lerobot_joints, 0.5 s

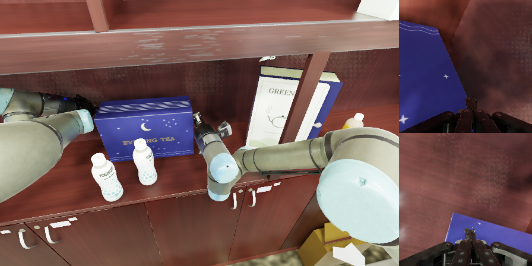R joints 127 -31 73 -219 -121 -104, 713 132 213, 99 10 -6, -2 -29 -96, 0. L joints 102 -45 73 -156 -137 71, 831 508 213, 57 -62 -53, 82 41 40, 0. Camera 49 247 688, 75 -15 -64, -19 -98 1
{"right_j1.pos": 127.0, "right_j2.pos": -31.0, "right_j3.pos": 72.9, "right_j4.pos": -219.0, "right_j5.pos": -120.9, "right_j6.pos": -104.4, "right_grip.pos": 0, "left_j1.pos": 101.7, "left_j2.pos": -45.4, "left_j3.pos": 72.9, "left_j4.pos": -156.4, "left_j5.pos": -137.2, "left_j6.pos": 70.7, "left_grip.pos": 0}

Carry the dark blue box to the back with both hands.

{"right_j1.pos": 125.4, "right_j2.pos": -32.0, "right_j3.pos": 74.3, "right_j4.pos": -219.4, "right_j5.pos": -127.0, "right_j6.pos": -103.8, "right_grip.pos": 0, "left_j1.pos": 96.5, "left_j2.pos": -45.7, "left_j3.pos": 73.5, "left_j4.pos": -161.4, "left_j5.pos": -133.4, "left_j6.pos": 64.6, "left_grip.pos": 0}
